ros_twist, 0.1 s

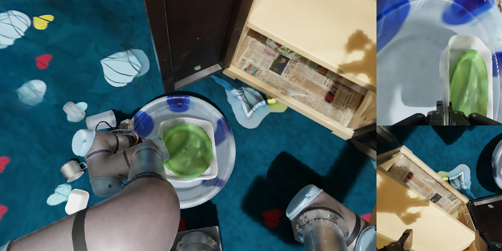R 376 -274 622, 47 3 -88, -2 100 3, 87. L 365 299 168, -5 -63 -78, -4 -78 63, 7. Camera 209 219 1101, 24 -4 -97, -14 -99 0

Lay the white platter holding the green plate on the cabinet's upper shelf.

right_twist: {linear: {x: 0.000, y: 0.000, z: 0.000}, angular: {x: 0.00, y: 0.00, z: 0.00}}
right_gripper: {position: 0.088}
left_twist: {linear: {x: 0.001, y: 0.007, z: 0.177}, angular: {x: -0.15, y: 0.02, z: 0.02}}
left_gripper: {position: 0.000}
